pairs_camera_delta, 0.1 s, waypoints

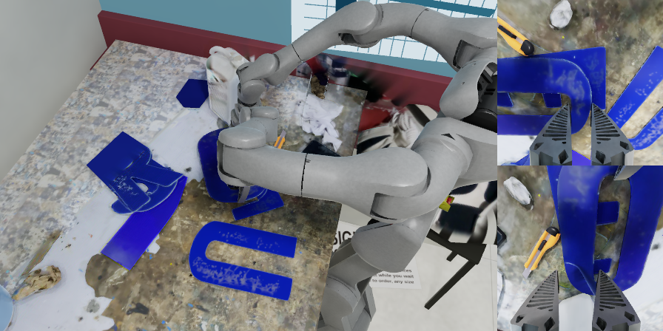R -13 -99 1530, -6 43 90, -97 18 -15, 93. L -32 88 1397, -17 63 76, 25 77 -59, 49. Camera 1210, 1 -61 -79

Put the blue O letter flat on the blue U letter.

R: position x=+0 y=-17 z=-23 rotation rx=-0.3 ry=+0.0 rz=+0.0 grip=+1 | L: position x=-13 y=+15 z=-19 rotation rx=-0.3 ry=+2.0 rz=+2.4 grip=-11
